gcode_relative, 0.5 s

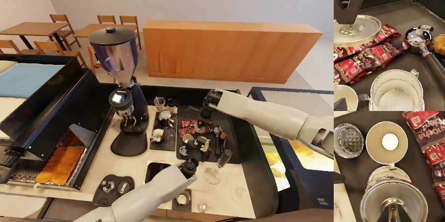R 620 -126 171, -8 20 -98, 94 -31 -14, 7. L 530 -127 123, 82 -47 -34, -50 -87 0, 84. Base. Camera 157 62 822, 67 0 -75, 0 -100 0

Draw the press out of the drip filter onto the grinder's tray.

T1 G91 G1 X-1.1 Y128.0 Z5.4 A-0.4 B-0.4 C4.6 S0.0
T2 G91 G1 X-78.7 Y85.2 Z10.0 A-2.3 B-3.2 C-1.3 S85.6
